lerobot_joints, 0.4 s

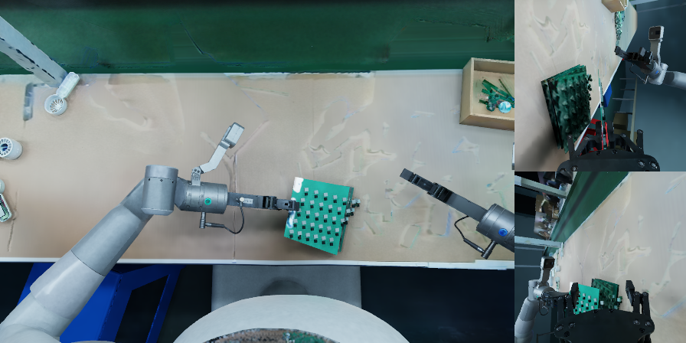R joints -21 98 -43 -111 126 -4 42, 295 -250 105, 58 72 -38, 3 -48 -87, 69. L joints -5 43 39 -105 -107 56 -1, 246 -15 91, -8 -94 -34, -8 -33 94, 8. Camera 162 1 853, 20 7 -98, 0 -100 -7
{"right_j1.pos": -21.2, "right_j2.pos": 97.8, "right_j3.pos": -43.3, "right_j4.pos": -110.9, "right_j5.pos": 126.1, "right_j6.pos": -4.1, "right_j7.pos": 41.7, "right_grip.pos": 98, "left_j1.pos": -4.7, "left_j2.pos": 43.3, "left_j3.pos": 38.9, "left_j4.pos": -105.1, "left_j5.pos": -107.2, "left_j6.pos": 55.8, "left_j7.pos": -1.5, "left_grip.pos": 11}

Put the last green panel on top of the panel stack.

{"right_j1.pos": -21.2, "right_j2.pos": 97.8, "right_j3.pos": -43.3, "right_j4.pos": -110.9, "right_j5.pos": 126.1, "right_j6.pos": -4.1, "right_j7.pos": 41.7, "right_grip.pos": 100, "left_j1.pos": -8.3, "left_j2.pos": 40.5, "left_j3.pos": 43.6, "left_j4.pos": -100.3, "left_j5.pos": -103.2, "left_j6.pos": 54.3, "left_j7.pos": -4.8, "left_grip.pos": 0}
